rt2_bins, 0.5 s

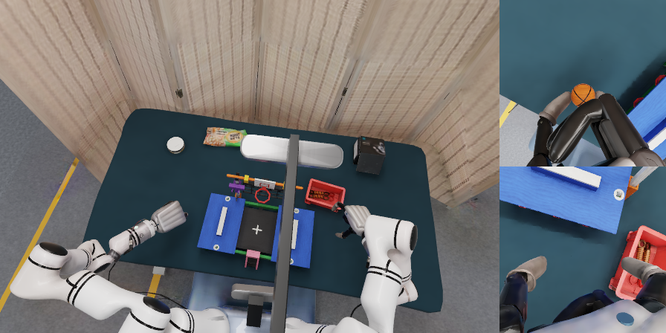R 374 -268 163, 9 40 -91, 97 17 17, 77, tips 13 80 138, 5 147 152, -8 77 94, -25 82 78, -43 75 77. L 341 318 120, 8 4 -100, 54 -84 1, 30, tips 19 94 119, 44 120 142, 34 76 79, 51 74 70, 61 80 51. Camera 14 26 1205, 46 3 -89, 10 -99 2

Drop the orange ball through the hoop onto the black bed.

0 128 128 128 128 128 128 57 128 128 128 128 128 128 128 128 128 128 128 128 128 128 128 142 76 154 129 127 105 255 128 128 128 128 128 128 128 128 128 128 128 128 128 128 128
